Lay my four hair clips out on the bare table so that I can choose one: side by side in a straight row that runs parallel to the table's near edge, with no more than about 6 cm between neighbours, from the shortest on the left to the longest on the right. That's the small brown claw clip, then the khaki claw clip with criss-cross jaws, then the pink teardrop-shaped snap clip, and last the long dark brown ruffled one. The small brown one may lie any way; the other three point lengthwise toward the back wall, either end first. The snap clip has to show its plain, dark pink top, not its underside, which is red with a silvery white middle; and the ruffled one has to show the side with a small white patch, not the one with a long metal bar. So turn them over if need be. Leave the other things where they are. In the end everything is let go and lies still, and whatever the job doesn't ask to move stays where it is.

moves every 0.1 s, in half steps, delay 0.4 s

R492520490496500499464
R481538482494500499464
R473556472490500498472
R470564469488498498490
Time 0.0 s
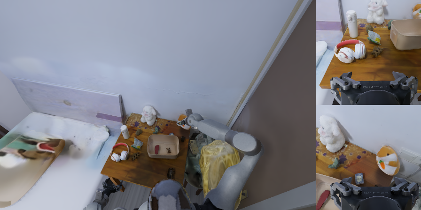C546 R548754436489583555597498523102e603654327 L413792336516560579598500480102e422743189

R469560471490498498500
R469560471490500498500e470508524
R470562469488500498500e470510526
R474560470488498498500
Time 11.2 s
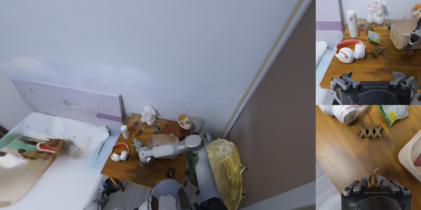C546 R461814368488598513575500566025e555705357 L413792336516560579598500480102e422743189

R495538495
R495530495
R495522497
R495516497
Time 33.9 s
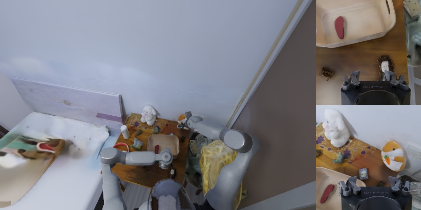C546 R545759432485584552597501526080e591645326 L509797362506597522596500473065e414714341

L477498542
L472498555502498500500e487474495
L460498575504492499500e485472493
L472498547
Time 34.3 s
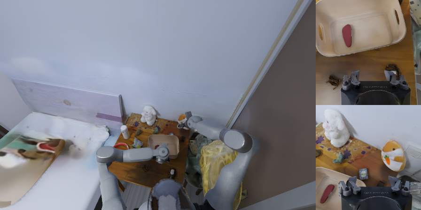C546 R545759432485584552597501526080e591645326 L504797371506597525597501475065e410708340

L473502543
L473502554504498501500
L461502571506494501500
L475502542
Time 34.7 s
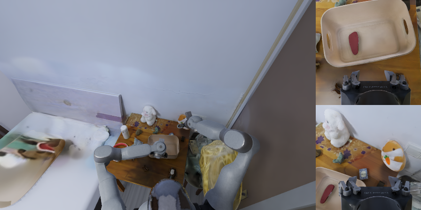C546 R545759432485584552597501526080e591645326 L498797382506596526597500478065e408705339

L479516541
L479530551502498498500
L469538561502494500500
L478550548502494500500e513508507
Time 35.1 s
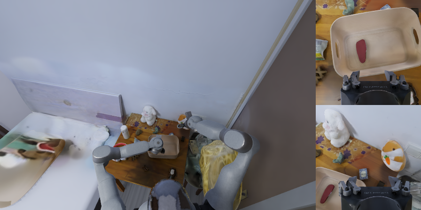C546 R545759432485584552597501526080e591645326 L493797391505596528598501478065e407706338

L489558543e520512510
L491560533502496500500
L491538523
L495534513
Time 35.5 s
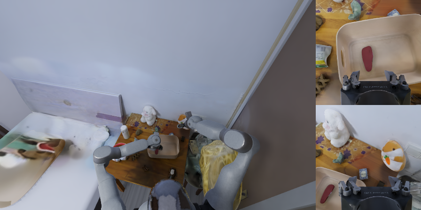C546 R545759432485584552597501526080e591645326 L489803401505595530598501480065e407708338

L501532515502498498500e517500508
L500536510e517498508
L496526509
L500516512
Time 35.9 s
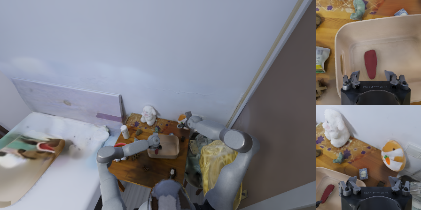C546 R545759432485584552597501526080e591645326 L488813407505595531598501483065e411711340

L501518506
L499516504502498500500
L499514504e511488506
L502514502e513486507
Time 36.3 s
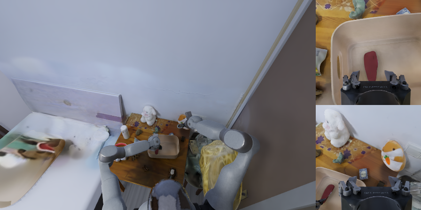C546 R545759432485584552597501526080e591645326 L489819409505595532599500483065e413712341

L498508508
L498506510
L499504506
hold
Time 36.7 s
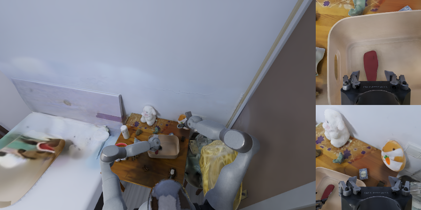C546 R545759432485584552597501526080e591645326 L489823409505594532599500484065e415712341

hold
hold
L501518506500500500505
L503532513500500500505
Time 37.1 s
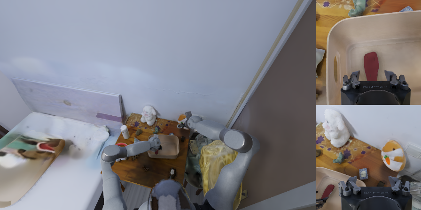C546 R545759432485584552597501526080e591645326 L489823410505594533599500484065e416712342

L500536512
L498518510
L498514508
L500516508
L499518506502500500500
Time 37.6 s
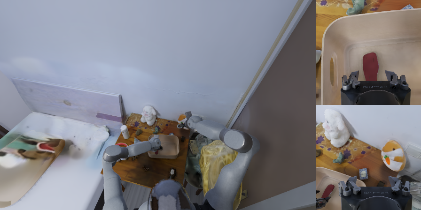C546 R545759432485584552597501526080e591645326 L489827412505594533599500484069e418714342

L499514506
L501512504e509494504
L501512506e511492504
L498508510
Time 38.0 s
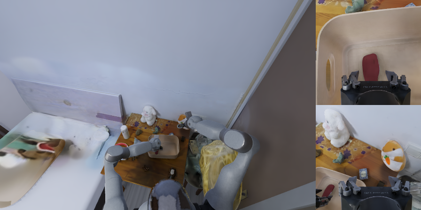C546 R545759432485584552597501526080e591645326 L489831414505594533599500484069e420716343

L498504510
L499502504
hold
hold
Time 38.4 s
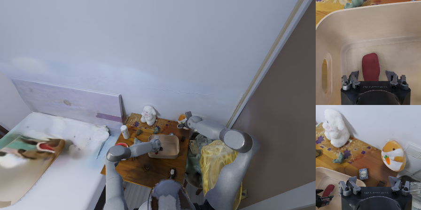C546 R545759432485584552597501526080e591645326 L490834414505594534599501484069e422716343

hold
hold
L500500500500500498460
L500500500500500498460
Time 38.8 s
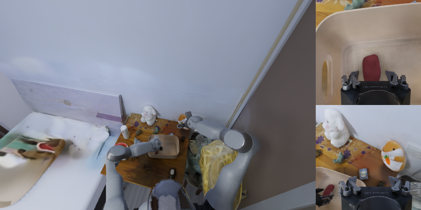C546 R545759432485584552597501526080e591645326 L490834415505594534599501484069e422716343

L498500500500500500460
L500500500500500500460
L500500500500500500460
L498500500500500500460
L500476502
